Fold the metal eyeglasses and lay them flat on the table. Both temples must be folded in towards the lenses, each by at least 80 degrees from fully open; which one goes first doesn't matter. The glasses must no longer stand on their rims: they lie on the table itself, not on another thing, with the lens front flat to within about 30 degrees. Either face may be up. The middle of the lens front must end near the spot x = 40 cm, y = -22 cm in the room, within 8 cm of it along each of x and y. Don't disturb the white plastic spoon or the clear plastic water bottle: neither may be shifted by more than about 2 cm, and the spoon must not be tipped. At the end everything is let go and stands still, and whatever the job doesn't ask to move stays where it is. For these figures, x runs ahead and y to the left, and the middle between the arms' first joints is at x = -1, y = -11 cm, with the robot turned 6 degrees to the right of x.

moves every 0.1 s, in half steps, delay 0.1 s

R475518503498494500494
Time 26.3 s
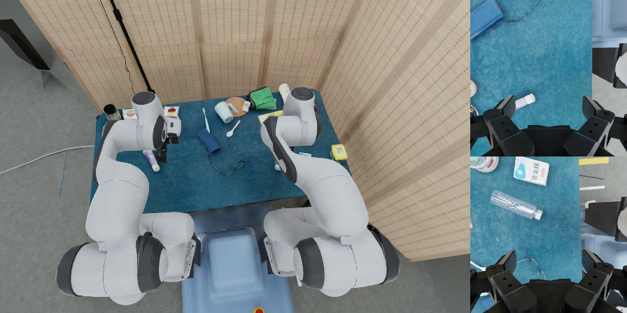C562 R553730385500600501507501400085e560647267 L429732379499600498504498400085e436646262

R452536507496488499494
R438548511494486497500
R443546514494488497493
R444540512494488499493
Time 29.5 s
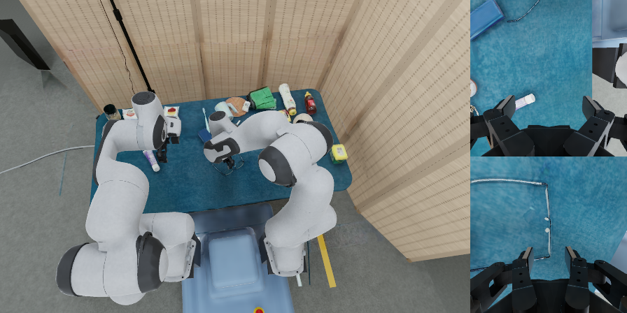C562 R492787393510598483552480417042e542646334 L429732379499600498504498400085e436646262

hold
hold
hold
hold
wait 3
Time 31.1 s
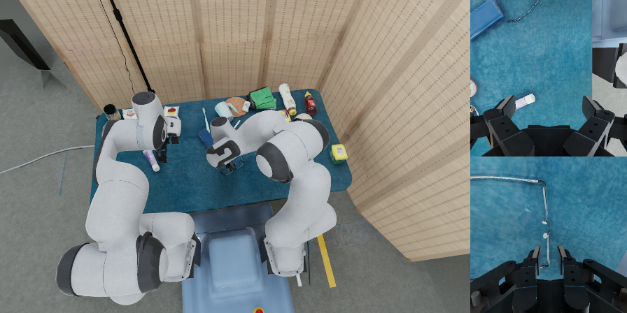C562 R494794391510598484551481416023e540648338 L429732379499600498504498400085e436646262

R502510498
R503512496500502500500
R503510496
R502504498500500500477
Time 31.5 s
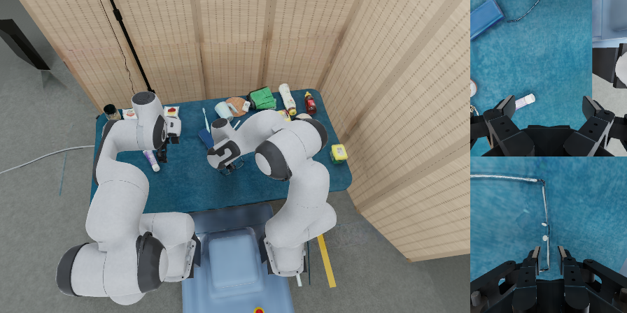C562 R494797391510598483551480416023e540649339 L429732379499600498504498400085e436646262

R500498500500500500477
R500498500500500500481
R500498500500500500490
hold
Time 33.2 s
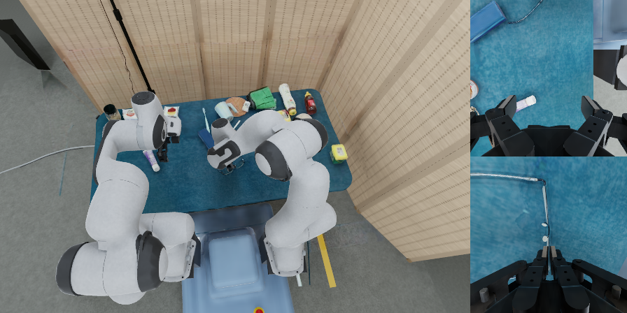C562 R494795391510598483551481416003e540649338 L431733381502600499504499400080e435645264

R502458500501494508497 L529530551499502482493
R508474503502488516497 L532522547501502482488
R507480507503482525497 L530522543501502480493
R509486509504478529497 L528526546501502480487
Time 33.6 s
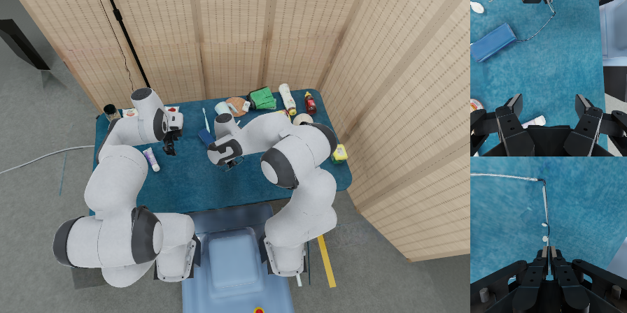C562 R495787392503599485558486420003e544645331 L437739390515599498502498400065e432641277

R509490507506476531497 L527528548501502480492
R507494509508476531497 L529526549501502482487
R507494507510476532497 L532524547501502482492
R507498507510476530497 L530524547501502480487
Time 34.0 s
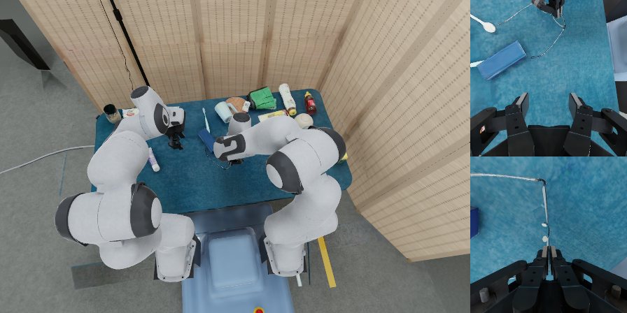C562 R497785394484598488573504432003e547643327 L443745400528596499501498400049e431639290

R507500509512476530497 L528526546501502480493
R507504511512478530497 L527526548499502480488
R507506511514478530497 L531526549499502482493
R507510511516478529497 L531524549501502482485
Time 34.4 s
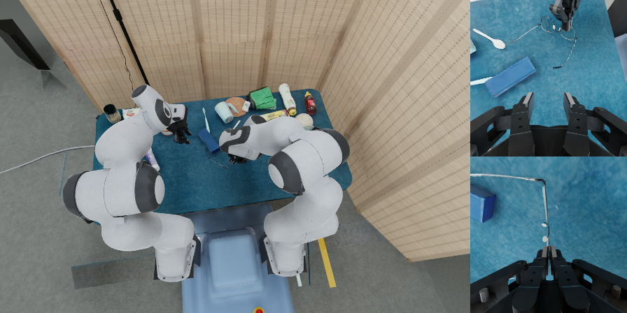C562 R498784395465593492581525446003e548642326 L449750409541591498499498400037e431639303

R505516511516478529497 L528524546501500480490
R507520511518480529497 L528524546501500480485
R506520513518480529497 L528526546501502480492
R506522513520480529497 L531526549501502480485
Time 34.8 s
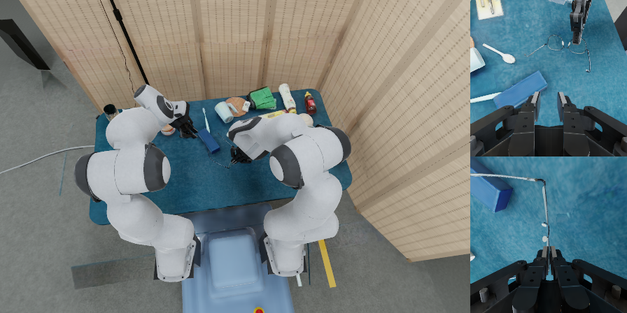C562 R500787397448585496580547464003e550644331 L455755418553585498498499400020e432641317

R506524513520480529497 L530524547501502480492
R508528513522482527497 L528526546501502482486
R508532513525484526497 L530526545500502484493
R505534511519488521497 L533530539500502488494
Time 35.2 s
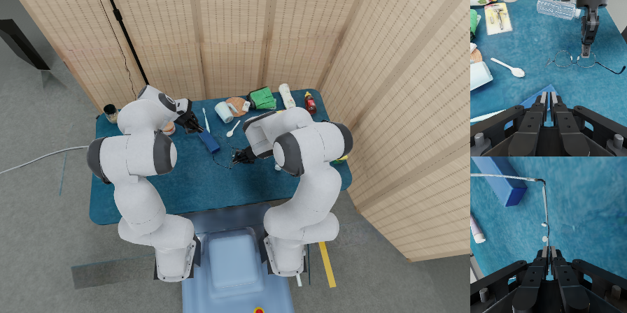C562 R502792399432574500573567485003e554647339 L461760427563577498497500400004e434645329

R503532508512492514497 L534528531501500494500
R501524506507496507497 L525520520501500496500
R499512504 L520514515
R500508500 L516516512
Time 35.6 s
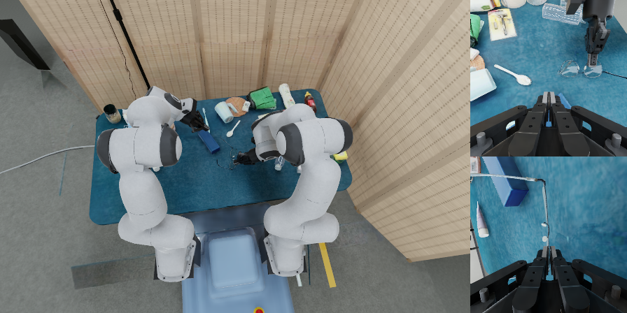C562 R502797400426567503567574494003e557652347 L467766432567574498496500400002e436649337

R500508502 L516516512
R500510502 L515514510
R500508502 L511510508
R500506502 L507506505
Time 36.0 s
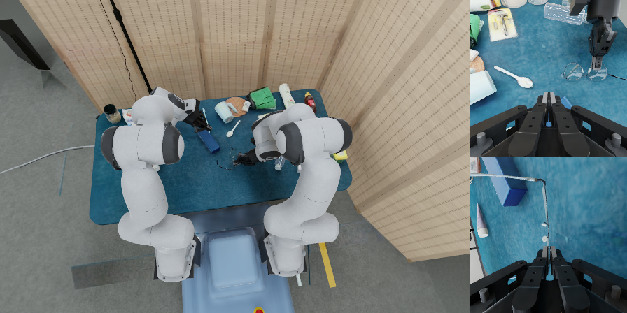C562 R502798400426567503567574494003e558652348 L470768434567574497496500400002e437650340

R500504502 L507508505
R500504502 L509508507
R500504500 L511512510
R500504500 L509508507
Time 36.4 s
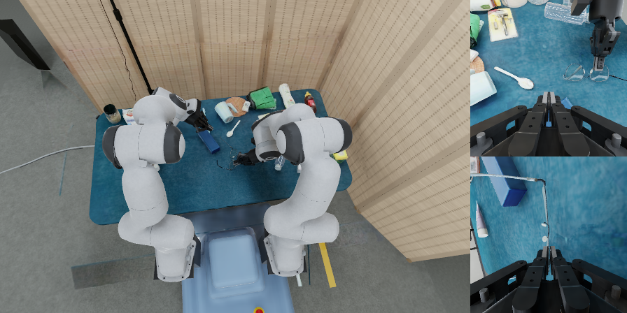C562 R502798400426567503567574494003e558652348 L471770435567574497496500400002e437651341

L504504503
hold
hold
hold
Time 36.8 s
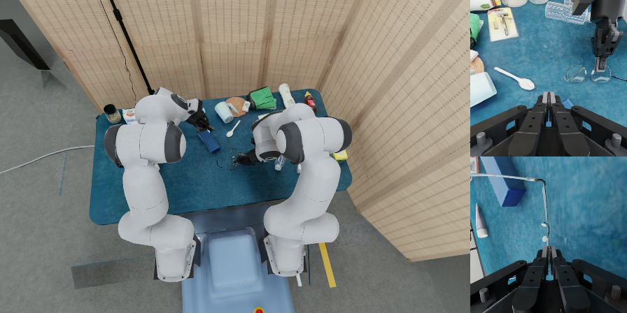C562 R502799400426567503567574494003e558653349 L472770436567574497496500400002e438652342

hold
L521520495
L542540488500502500499
L550546489500504500499
L545544484
L536536475500502498499
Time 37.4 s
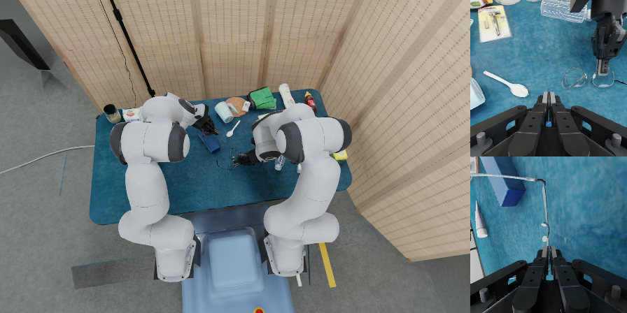C562 R502799400426567503567574494003e558653349 L480777433567574496495500400002e440654344

L525528477
L521524469
L514520458
L516528432
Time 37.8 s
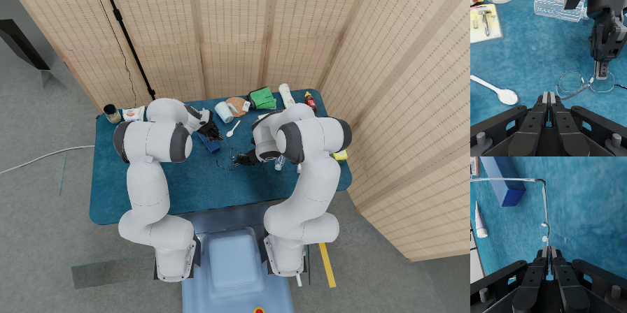C562 R502799400426567503567574494003e558653349 L485783427568574495494499400002e442654345

L516528430
L509514463
L510516471
L517524466
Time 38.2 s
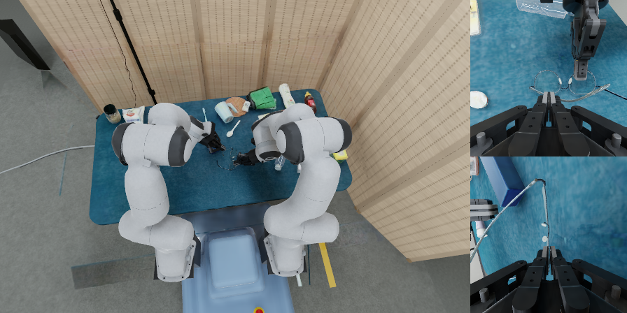C562 R502799400426567503567574494003e558653349 L487787416568574495494500400002e443652342

L524536457
L527536467
L524526487
L520524491
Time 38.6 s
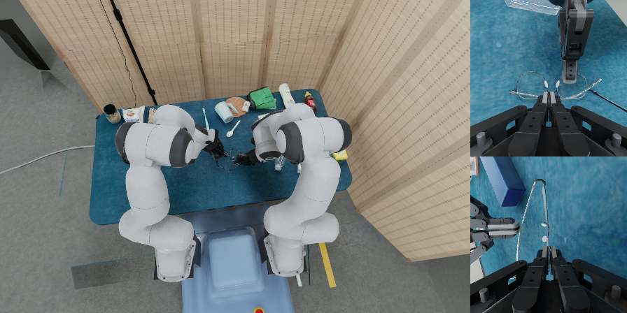C562 R502799400426567503567574494003e558653349 L492793409568574495494500400002e444653342

L513518494
L510512497
L471476502
L435442505
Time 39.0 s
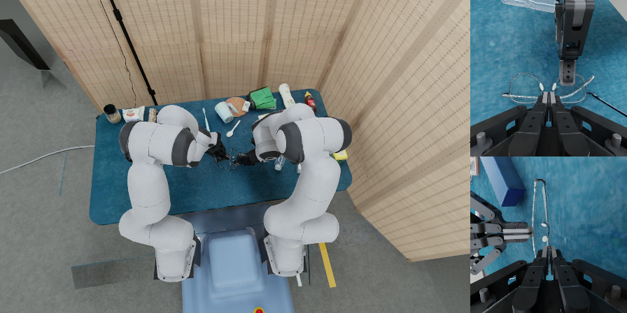C562 R502799400426567503567574494003e558653349 L493796407567574496494500400002e445653342

L411420489
L415426472
L444454452
L461466446
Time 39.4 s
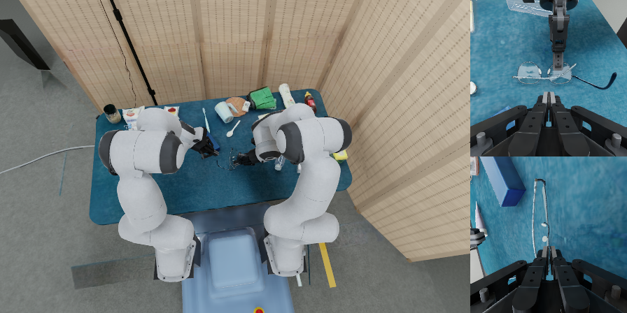C562 R502799400426567503567574494003e558653349 L477782405568573496494500400002e438646331

L471474447
L480482441
L491488434
L498496441
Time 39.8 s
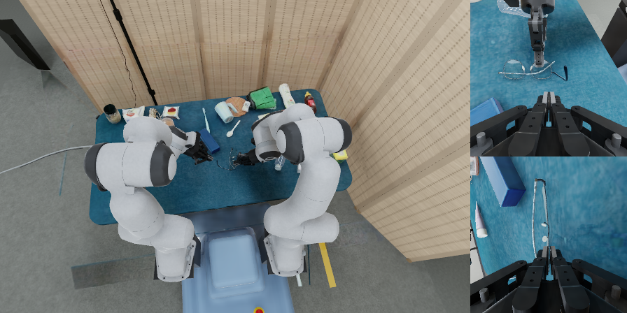C562 R502799400426567503567574494003e558653349 L472778393568573496494500400002e435641320

L514506456
L534516462
L547528484
L544528514
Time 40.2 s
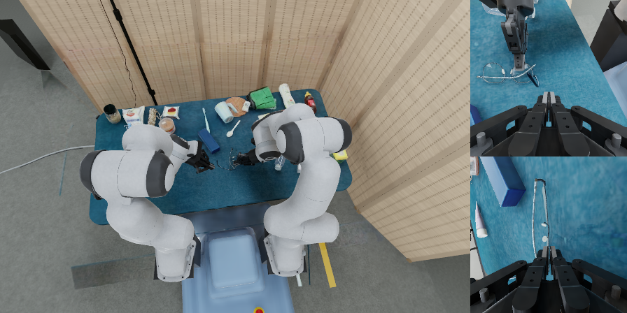C562 R502799400426567503567574494003e558653349 L476779383568573495494499400002e436640315

L533524555
L525526566
L522522572
L525524566
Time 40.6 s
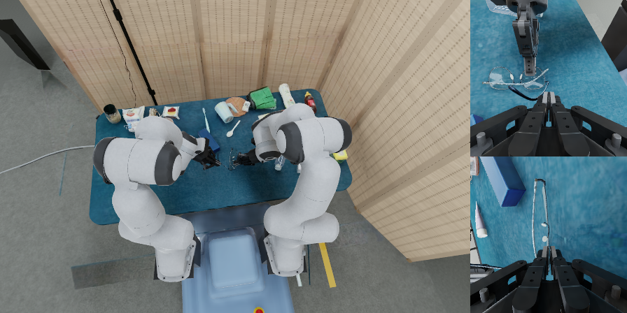C562 R502799400426567503567574494003e558653349 L482784393567574496494500400002e439643325

L519516539
L520518533
L520520529
L520520529
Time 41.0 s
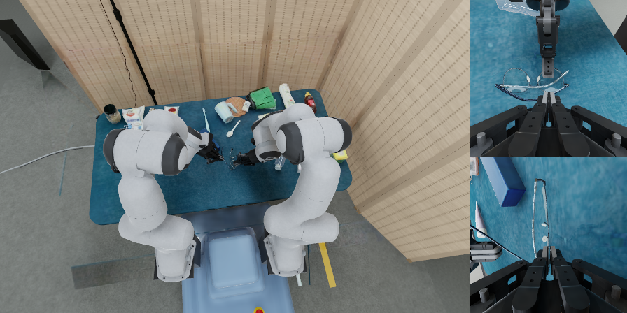C562 R502799400426567503567574494003e558653349 L486788401568574496494500400002e441647334

L519522521
L516516514
L518518515
L514516512
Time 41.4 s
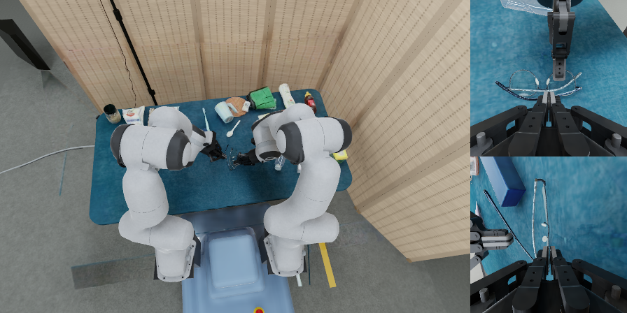C562 R502799400426567503567574494003e558653349 L489791405568574496494500400002e443650339

L511512510
L511508508
L513512506
L513514508
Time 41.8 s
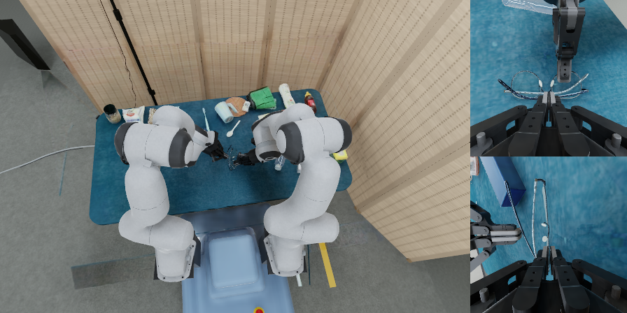C562 R502799400426567503567574494003e558653349 L491794407568574496494500400002e444652341

L509512507
L509510505
L506506503
L504504503
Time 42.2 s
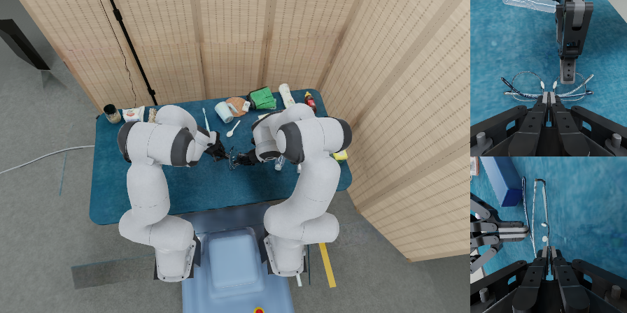C562 R502799400426567503567574494003e558653349 L493796407568574495494500400002e445654343

L502502502
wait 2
R500504500 L481478503
R500508500 L461456505
R500508500 L465460501
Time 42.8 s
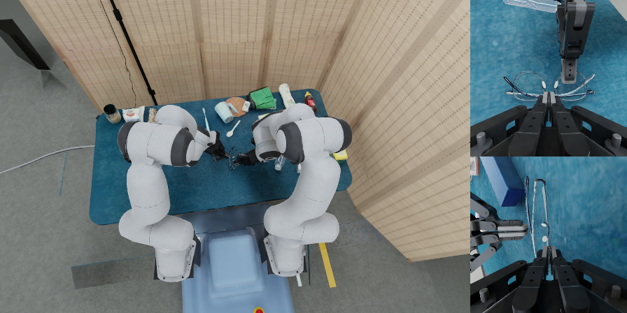C562 R502799400426567503567574494003e558653349 L491794408567574496494500400002e444653343

R502506502500500502514 L468464495498502500514
R501504504500500500510 L468468495498502502505
R502502502500500500509 L455448502498500500521
R502504500 L449440501498500498513
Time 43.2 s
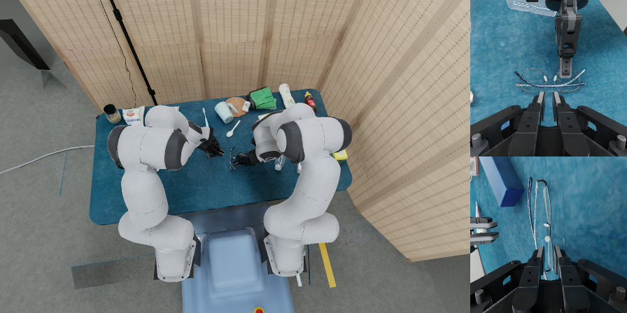C562 R502799400426567503566574494014e558653350 L484786409567574496494500400011e441649337

R516502500 L456452498498502500534
R529502498 L460456500498502502525
R535492499 L458452500500500502536
R531482498 L456450498500500500527
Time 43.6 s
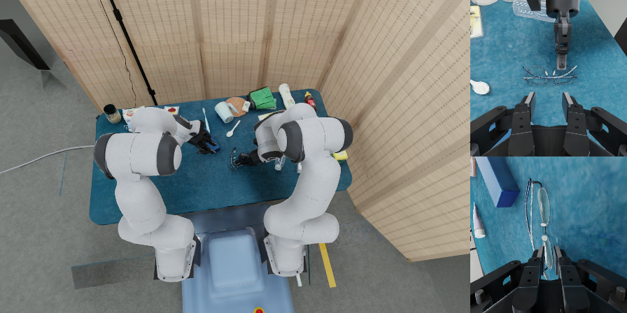C562 R506800400426567503567574494014e559653349 L474775410567574495493500400040e437645329

R522458499500498500505 L458456496498500500537
R519440497500498500505 L462458497498502500528
R515426496500500500532 L472470500498502500523
R511432495500500500529 L484480500498500500515
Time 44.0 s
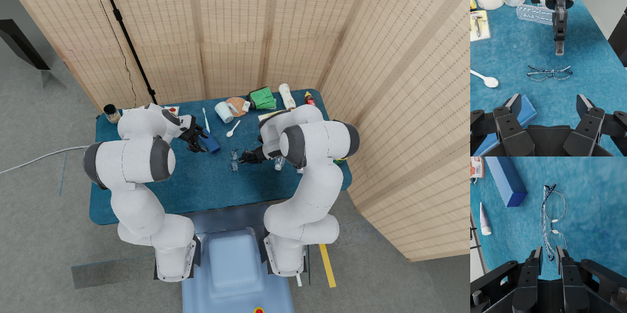C562 R511791401426567503567574495021e559648342 L466766410568573495493500400075e434642323

R505450495498500500525 L492494499498500502506
R504460499498500500540 L498498498
R505466497500500500539
R505468497500500502530
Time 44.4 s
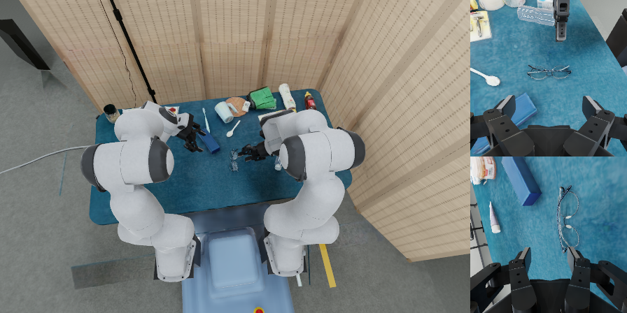C562 R511781400426567502567574495052e557643331 L465765410568574495493499400085e433642322

R505474497500500500522
R504480499500500500513
R502484500
R501484496498500500506
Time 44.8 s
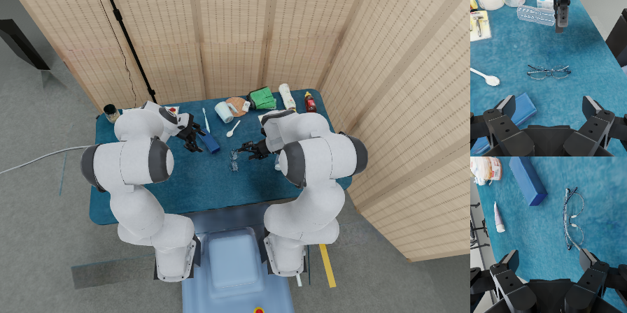C562 R512776400426567503567574495079e557642326 L465765410567574495493499400085e433642322

R502484498498500500506
R502482498
R504484499
R502492498
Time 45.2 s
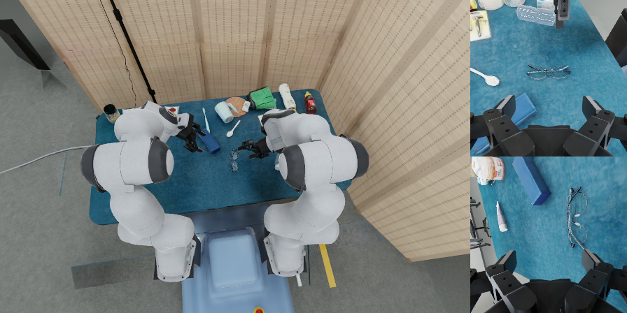C562 R512773400426567502567574494085e556641323 L465765410567574495493499400085e433642322

R502496498
hold
hold
hold
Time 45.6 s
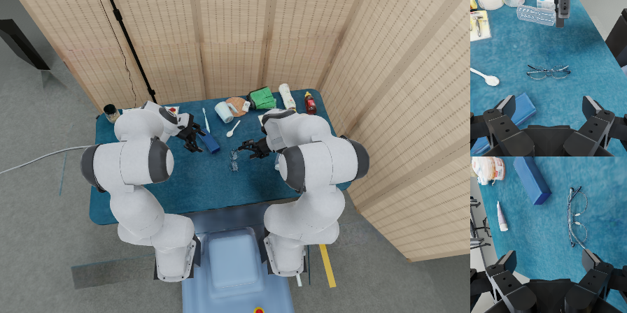C562 R512773400426567502567574494085e556641322 L465765410567574495493499400085e433642322

hold
hold
hold
hold
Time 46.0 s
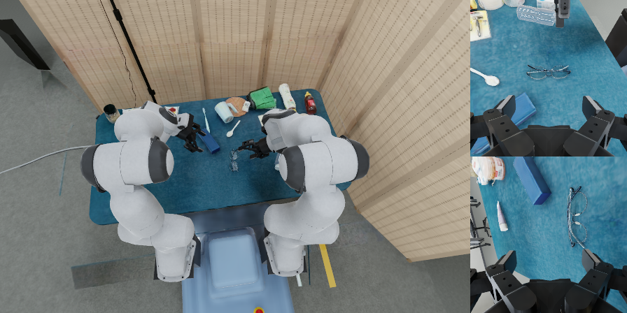C562 R512773400426567502567574494085e556641322 L465765410567574495493499400085e433642322

hold
hold
hold
hold
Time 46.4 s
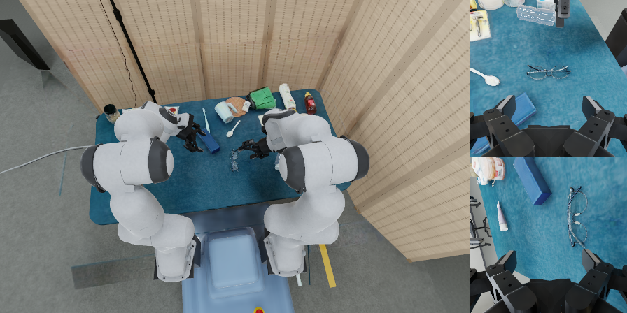C562 R512772400426567502567574494085e556641322 L465765410567574495493499400085e433642322

hold
hold
hold
hold
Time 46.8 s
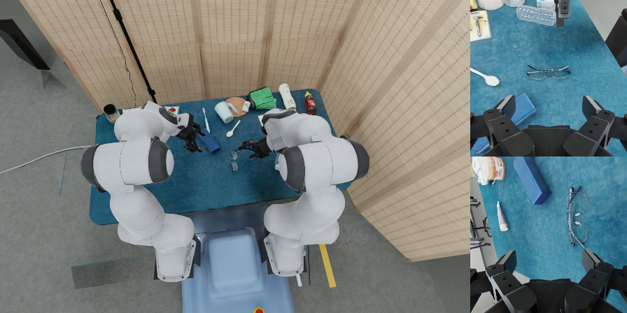C562 R512772400426567502567574494085e556641322 L465765410567574495493499400085e433642322

done
